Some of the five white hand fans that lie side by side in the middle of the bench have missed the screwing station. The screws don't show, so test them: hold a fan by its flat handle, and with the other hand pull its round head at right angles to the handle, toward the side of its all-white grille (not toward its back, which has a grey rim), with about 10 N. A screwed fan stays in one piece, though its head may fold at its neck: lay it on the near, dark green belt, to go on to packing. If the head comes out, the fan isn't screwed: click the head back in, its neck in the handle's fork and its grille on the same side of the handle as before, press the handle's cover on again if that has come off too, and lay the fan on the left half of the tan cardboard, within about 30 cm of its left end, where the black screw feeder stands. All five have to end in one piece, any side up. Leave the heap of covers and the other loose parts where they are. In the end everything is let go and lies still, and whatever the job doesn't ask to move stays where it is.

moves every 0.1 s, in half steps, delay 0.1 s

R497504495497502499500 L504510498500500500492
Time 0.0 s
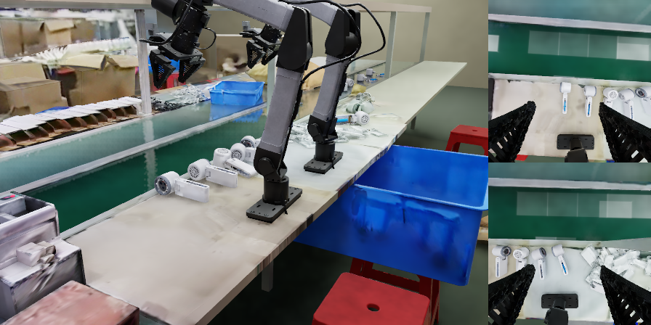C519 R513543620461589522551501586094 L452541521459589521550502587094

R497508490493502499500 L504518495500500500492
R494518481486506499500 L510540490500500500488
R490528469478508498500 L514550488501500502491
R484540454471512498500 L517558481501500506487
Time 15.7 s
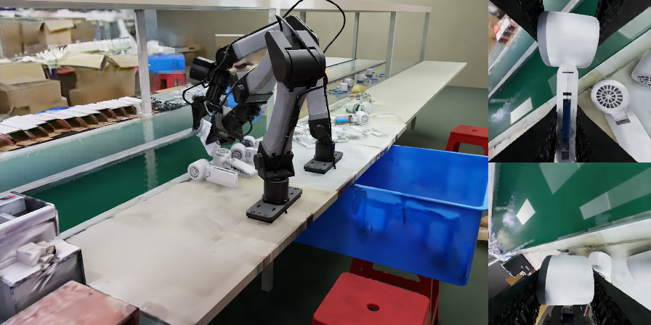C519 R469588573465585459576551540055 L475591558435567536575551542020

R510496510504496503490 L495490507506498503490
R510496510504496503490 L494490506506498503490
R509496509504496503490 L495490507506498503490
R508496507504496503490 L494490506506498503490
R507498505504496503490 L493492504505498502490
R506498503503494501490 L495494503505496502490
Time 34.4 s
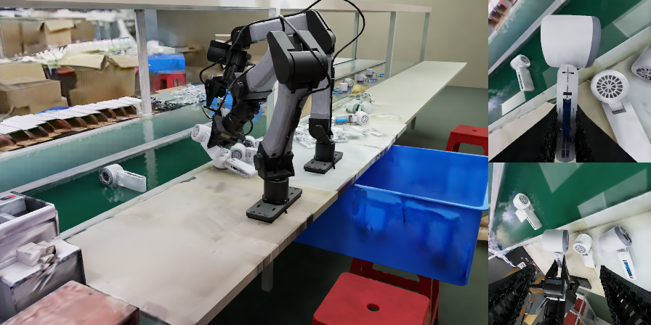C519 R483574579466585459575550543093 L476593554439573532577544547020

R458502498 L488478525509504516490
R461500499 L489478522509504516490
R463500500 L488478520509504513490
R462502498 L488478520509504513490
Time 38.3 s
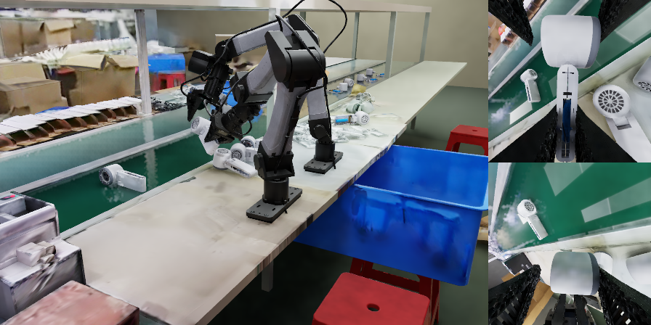C519 R467583573463584461573553544078 L474590559433565537574551544020

R510522497
R511522499
R512522498
R512522498
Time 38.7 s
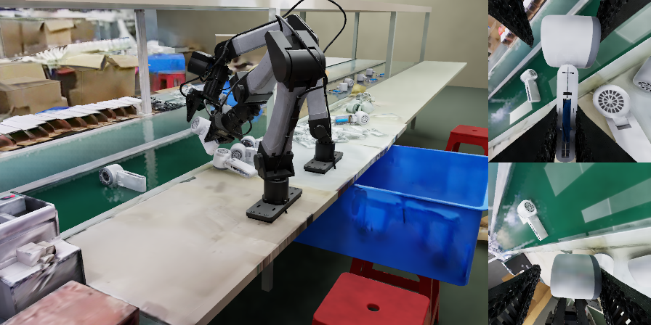C519 R467584573463584461573553544078 L474590559433565537574551544020

R511516499
R506508499
R502504499
hold
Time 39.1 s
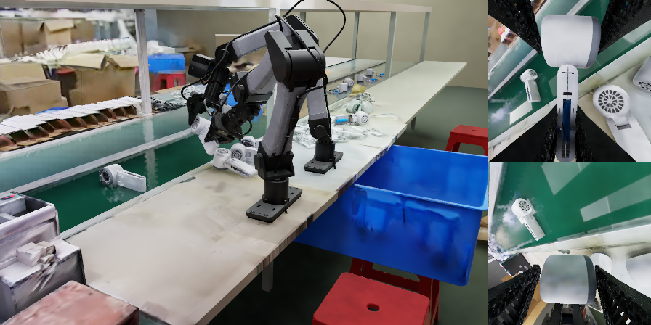C519 R468586573464585461574551544078 L474590559433565537574551544020

hold
hold
R500500500500498500460
R500500500500498500460
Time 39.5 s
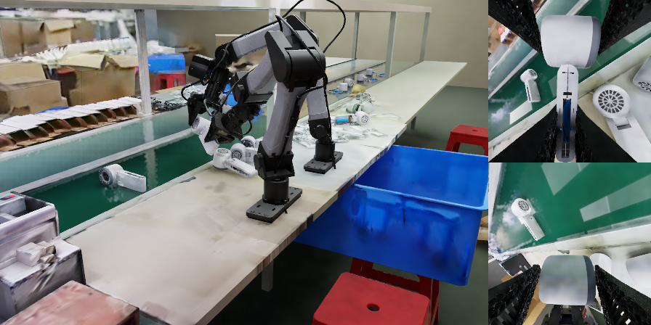C519 R468586573464585461574551544068 L474590559433565537574551544020

R496498497500498500460
R493494495498498501460
R489492492498500501460
R486488492498500501460
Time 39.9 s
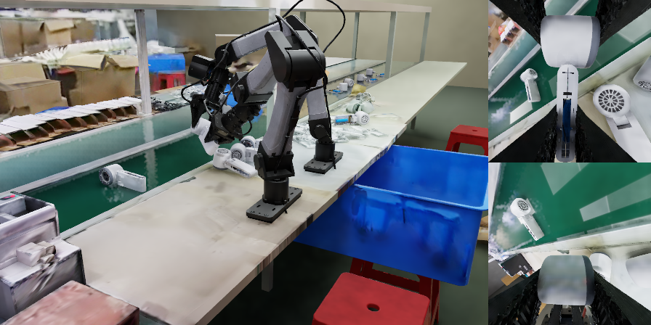C519 R468587573465585461574551544054 L474590558433565537574551544020

R484486493
R485484494 L500496504
R486482496 L500496504
R486482496 L498496505
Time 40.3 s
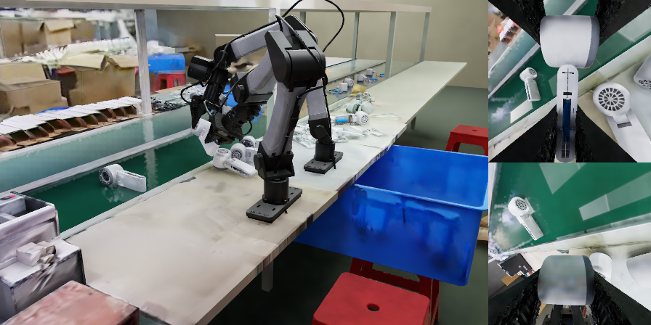C519 R468587572466585460575550544054 L474590558434565536574551544020

R486482496 L498496505
R486482496 L498496505
R486484496 L498496505
R489486497 L500496504
R492490498
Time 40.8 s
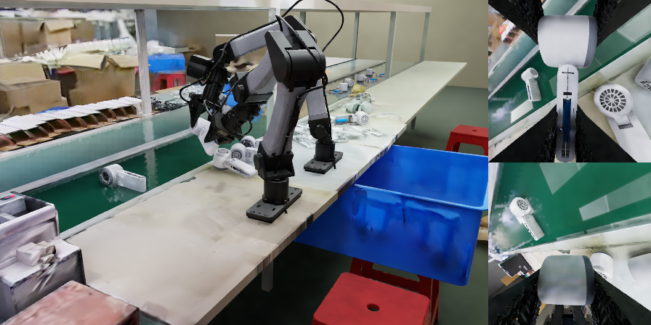C519 R467586572466585461574550544054 L474590558433565537574551545020

R497496499
hold
hold
hold
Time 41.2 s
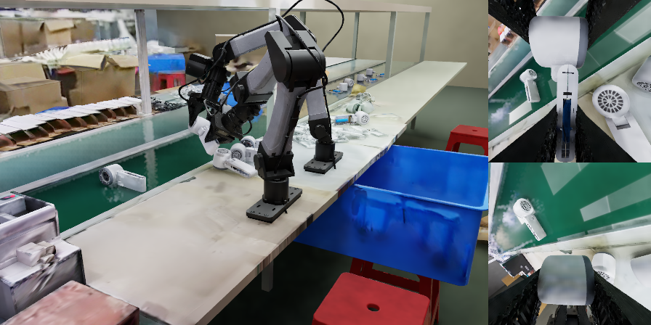C519 R466585572465585461574551544054 L474590559434565538574550544020

R506502503
R513506507500498500490
R516510509501500497490
R522514511502500495490
R527518512503500494490
R533522514502500492490
R536524516504500491490
R540524519505500488490
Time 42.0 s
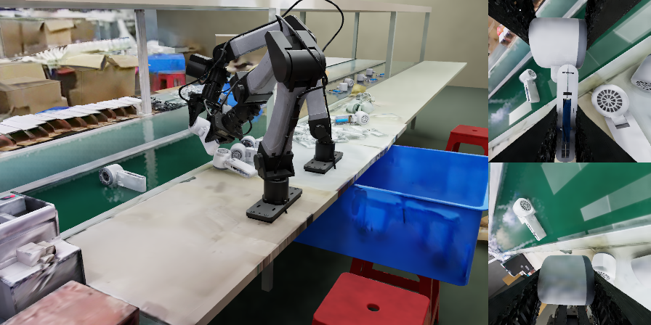C519 R466586572465585460574551543054 L474590559434565538575550543020

R541522521508500489490 L496498497
R543524524508500489490 L495496498
R547528527508502486490 L495496498
R547526527511502487490 L496494500
